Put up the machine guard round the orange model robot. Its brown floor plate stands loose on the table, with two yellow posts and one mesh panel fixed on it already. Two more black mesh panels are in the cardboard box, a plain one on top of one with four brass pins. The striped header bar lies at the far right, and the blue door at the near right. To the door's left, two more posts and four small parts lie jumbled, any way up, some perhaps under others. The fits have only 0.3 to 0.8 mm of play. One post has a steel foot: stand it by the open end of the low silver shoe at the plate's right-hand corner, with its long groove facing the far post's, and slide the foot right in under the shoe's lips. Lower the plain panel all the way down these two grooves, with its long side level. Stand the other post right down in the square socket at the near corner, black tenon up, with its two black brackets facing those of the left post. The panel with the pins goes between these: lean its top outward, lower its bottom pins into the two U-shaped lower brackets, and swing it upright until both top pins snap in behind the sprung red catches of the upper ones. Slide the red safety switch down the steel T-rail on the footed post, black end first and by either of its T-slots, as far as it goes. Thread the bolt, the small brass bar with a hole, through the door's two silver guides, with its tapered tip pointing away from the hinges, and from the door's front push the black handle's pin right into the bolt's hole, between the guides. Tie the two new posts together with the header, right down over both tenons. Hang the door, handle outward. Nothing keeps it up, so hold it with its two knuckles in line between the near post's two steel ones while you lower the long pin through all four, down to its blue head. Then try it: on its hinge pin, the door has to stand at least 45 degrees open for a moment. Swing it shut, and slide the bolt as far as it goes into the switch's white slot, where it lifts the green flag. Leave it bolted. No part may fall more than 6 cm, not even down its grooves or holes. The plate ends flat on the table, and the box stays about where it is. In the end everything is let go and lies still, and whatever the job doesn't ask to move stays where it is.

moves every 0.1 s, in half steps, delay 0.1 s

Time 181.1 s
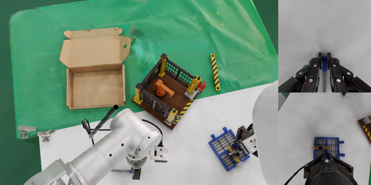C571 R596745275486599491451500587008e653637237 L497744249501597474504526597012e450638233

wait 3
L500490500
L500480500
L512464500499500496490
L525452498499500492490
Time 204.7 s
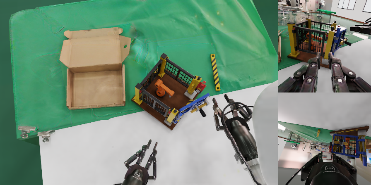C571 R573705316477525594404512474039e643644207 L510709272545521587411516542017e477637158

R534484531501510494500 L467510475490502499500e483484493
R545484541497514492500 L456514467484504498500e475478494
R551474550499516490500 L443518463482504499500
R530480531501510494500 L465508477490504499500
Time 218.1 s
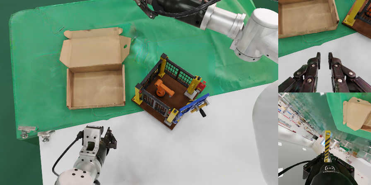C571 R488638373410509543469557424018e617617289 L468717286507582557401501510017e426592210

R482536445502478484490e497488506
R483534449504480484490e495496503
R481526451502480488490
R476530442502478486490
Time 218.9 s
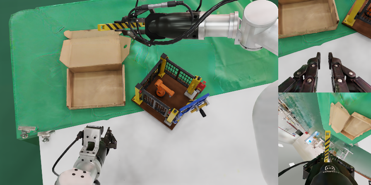C571 R480654350405529514507562422018e613611292 L468717286507582557401501510017e426592210

R491528448500480484490
R508540449501480480490
R508530459500484484490e488498502
R523528467498486484490
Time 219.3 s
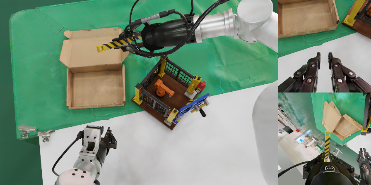C571 R481661340409541502525560424018e610608293 L468717286507582557401501510017e426592210

R537526467494488483490
R544532474497490479490
R552534477497490479490
R554532474495488479490e506494501
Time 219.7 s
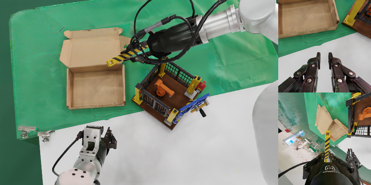C571 R489667333415552492539553425018e610606294 L468717286507582557401501510017e426592210

R562536477495490477490
R532512489498496490490
R536518487498494488490
R550530477495492481490e498502500
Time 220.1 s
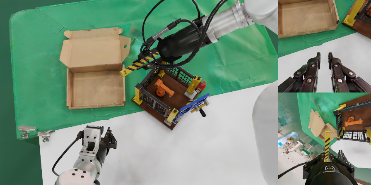C571 R497672329422561487548546425018e611604294 L468717286507582557401501510017e426592210

R560536477495490477490e494504499
R527512482496494489490
R529518484496494487490
R546528476497492481490
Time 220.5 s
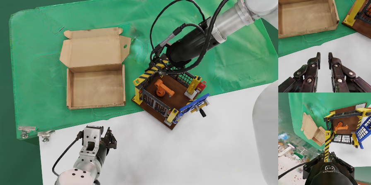C571 R507678325431570480558536427018e610604294 L468717286507582557401501510017e426592210

R558536474495490477490e490506501
R537520483496494487490e490516499
R523514481493496491490
R544528474495490481490
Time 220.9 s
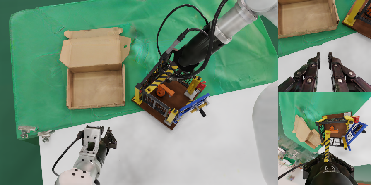C571 R517684320442577475565526429018e608604295 L468717286507582557401501510017e426592210

R559536472495488477490
R535520485498494488490e490514497
R534520487498494488490e488520496
R528518476494494489490
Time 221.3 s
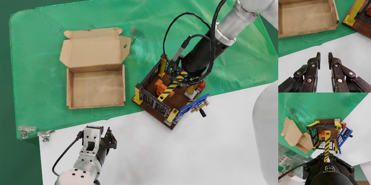C571 R528690316455584469573514433018e605605295 L468717286507582557401501510017e426592210

R532522476494494487490
R533522483496494487490
R526518488498494490490
R522512491499496492490
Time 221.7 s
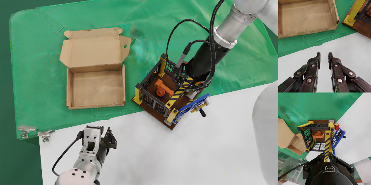C571 R534694312464586464576505435018e603606295 L468717286507582557401501510017e426592210

R517510492499496494490e492514497
R515508494499496494490e490514497
R500504488
R505504493498498498490
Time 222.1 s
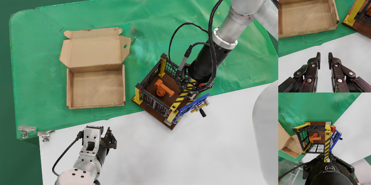C571 R537695311468587463578502437018e601607294 L468717286507582557401501510017e426592210

R511506496
R511506496501498496490
R511508496501498496490
R508506497
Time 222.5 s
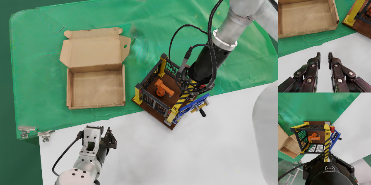C571 R538696310470588463578501438018e601607294 L468717286507582557401501510017e426592210

R506504499
R504502499
R504502499
R504502499
R504504499
Re492504499
hold
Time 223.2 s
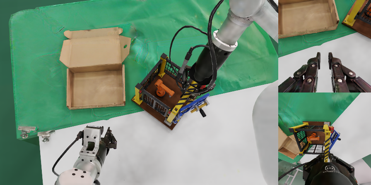C571 R540697310471588463578499438018e601608294 L468717286507582557401501510017e426592210

R494498499
hold
hold
hold
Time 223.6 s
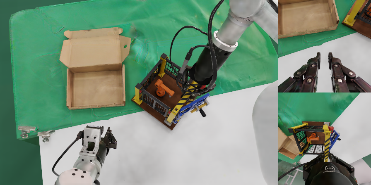C571 R539697310470588462578500438018e601608294 L468717286507582557401501510017e426592210

hold
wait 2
R500502500498498500490
R500504500
R502506502500498498490
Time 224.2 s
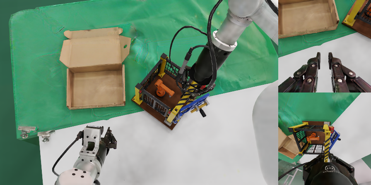C571 R539697310471588462579499438018e600608294 L468717286507582557401501510017e426592210

R504510503
R500510500
R502510500
R502508500
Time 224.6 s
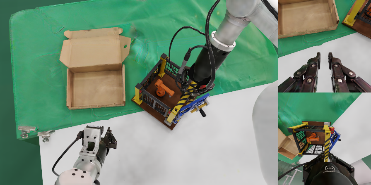C571 R539699310472588462579499439018e598608294 L468717286507582557401501510017e426592210

R502508500
R500508498
R498508498
R500506498498498500490e486504498
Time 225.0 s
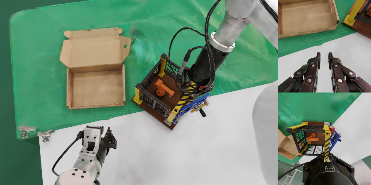C571 R539699310472588462579499439018e598609294 L468717286507582557401501510017e426592210

R500508498
R498508498496500501490
R500510498
R500510498498502502490
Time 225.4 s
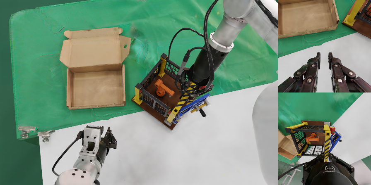C571 R539701310472587460580498440018e595609294 L468717286507582557401501510017e426592210

R500510498
R502510498
R502508498e484502498
R500506498e484500498
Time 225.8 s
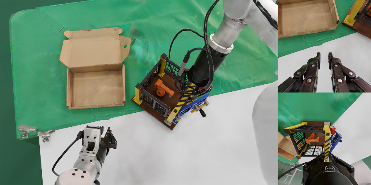C571 R539702310471587460580499439018e594610293 L468717286507582557401501510017e426592210

R500504498e484498500
R500504498e484498500
R500504498e486498500
R500504498e486498500
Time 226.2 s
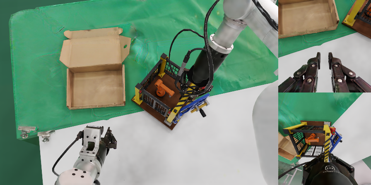C571 R539703310471587460579499439018e594610293 L468717286507582557401501510017e426592210

Re486496500
Re488496500
Re488496500
Re488496500
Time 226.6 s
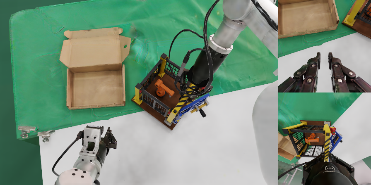C571 R539703310470587460580499439018e594610293 L468717286507582557401501510017e426592210

Re488496500
R502502500498500500514e488496500
R502502500498500500508e488496500
R502500500500500500506
hold
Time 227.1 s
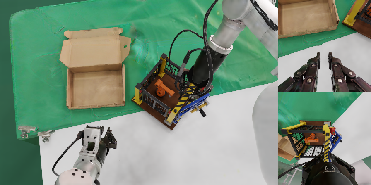C571 R539703310471587459580498440026e592610293 L468717286507582557401501510017e426592210

hold
hold
R501490504
R505480509
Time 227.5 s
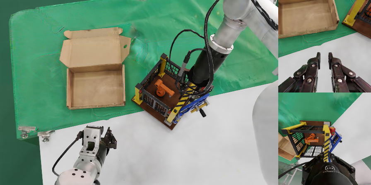C571 R539703310471586459580499440026e593609293 L468717286507582557401501510017e426592210

R510466516
R511456520
R514460516506494501500
R517468511510488501500
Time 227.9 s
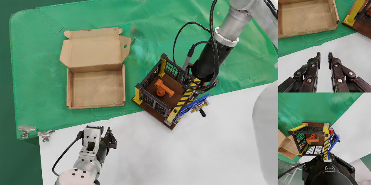C571 R542696313471587460580499441026e595606294 L468717286507582557401501510017e426592210

R523484497514478502508e561506501
R522496491520474503508
R522502485522470503506
R525502481522468503500
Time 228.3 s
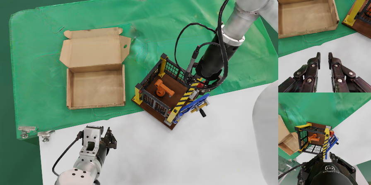C571 R545694312475591466588507453032e604607294 L468717286507582557401501510017e426592210

R523500481520468503500
R525498483520468501500
R524496485520468499500e539484496
R525496483518466499500e537482495
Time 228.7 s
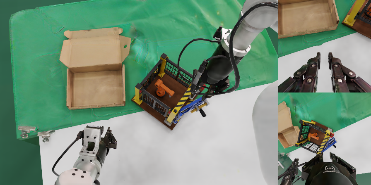C571 R550694309480595474596513476033e615608293 L468717286507582557401501510017e426592210

R528500486518466499500
R526504488518468499500
R525512483519468497500
R523522481517466496500
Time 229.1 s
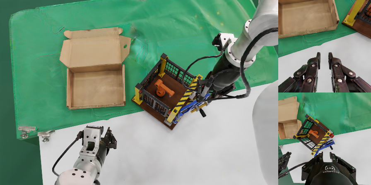C571 R555694306487598485599513504033e621606292 L468717286507582557401501510017e426592210

R523540479515466496500
R525554481515468494500
R523558481511472494500
R517552482509478495500e505544482
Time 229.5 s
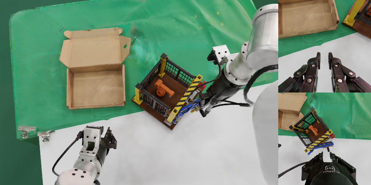C571 R559702304493599492596509525033e624609290 L468717286507582557401501510017e426592210

R514542488507486497500e505546482
R507532483502488498500
R507526491502490498500
R505514495
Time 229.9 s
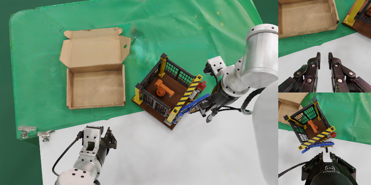C571 R561710302496600497593505537033e624616287 L468717286507582557401501510017e426592210

R505512495502496498500e502524488
R506514499504496499500e502526486
R500514488500494500500
R501510494
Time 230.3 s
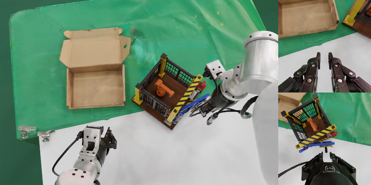C571 R562713302497600498592504540033e625619286 L468717286507582557401501510017e426592210

R502510498502496500500
R503512496502494500500
R505512497e501518490
R504508499e499518490
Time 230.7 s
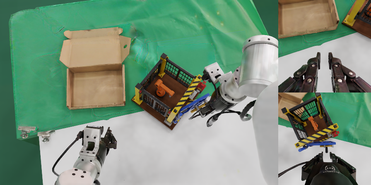C571 R562715302497600499590503543033e625620285 L468717286507582557401501510017e426592210

R501504496
hold
hold
hold
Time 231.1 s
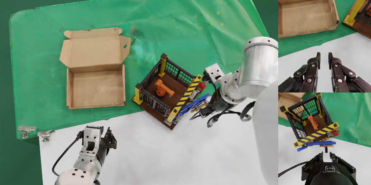C571 R562716301497600499591504542033e625622284 L468717286507582557401501510017e426592210

R500502502502498498500
R500504502
R498508500502496500500
R499512504502494502500
R499512504
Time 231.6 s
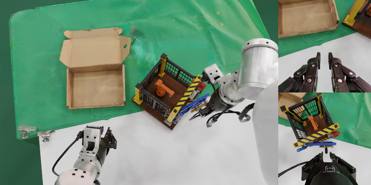C571 R561717302496600500589503546033e625623284 L468717286507582557401501510017e426592210

R506508503502500500500
R504508503502498500500e501514490
R502510502502496500500e499516490
R498512502
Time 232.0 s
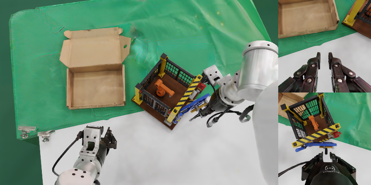C571 R562718302496600501588503547033e625624282 L468717286507582557401501510017e426592210

R498506502
R498506502
R500510502
R500514502
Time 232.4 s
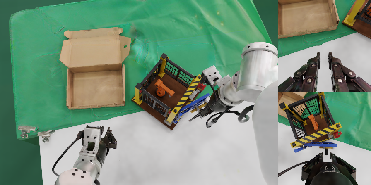C571 R562720303496600501588503547033e625625282 L468717286507582557401501510017e426592210

R500510500
R500508500
R500510502e498516490
R500510502e498516490
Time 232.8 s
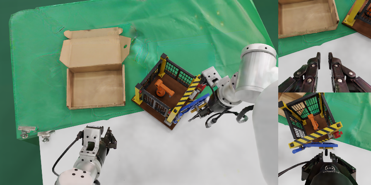C571 R562722303496600502588503548033e625626281 L468717286507582557401501510017e426592210

R496508497
R498506500
R500504502502498500466
R500502502502498500466
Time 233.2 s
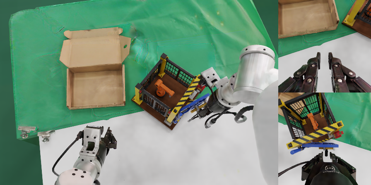C571 R562723303496600502588503548023e624628280 L468717286507582557401501510017e426592210

R500500500500500500477
R502500500500500500486
R502500500500500500486
R502500500500500500486
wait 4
R498500500
R496502497
R497502492500506500490
R498500488500514500490
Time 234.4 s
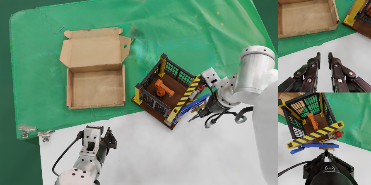C571 R561723303495600502589503546015e625628280 L468717286507582557401501510017e426592210

R500500476500522500490
R500500470500528500490
R499502465498528500490
R497502467498530502490
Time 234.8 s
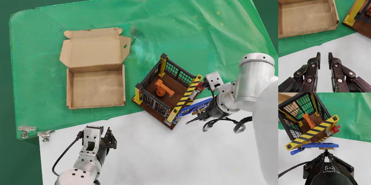C571 R562723298496600503595503531015e625630278 L468717286507582557401501510017e426592210

R495500467500530502490
R495500467500528500490
R495500479498516500490
R492500483498512500490e497496506
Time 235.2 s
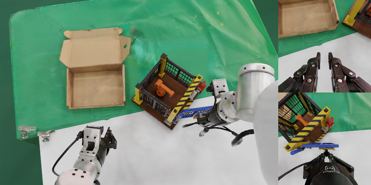C571 R562723292497600503599503510015e625633276 L468717286507582557401501510017e426592210

R492500483500516500490e497496506
R492500485500514500490
R492500487500512502490
R494500489500506502490
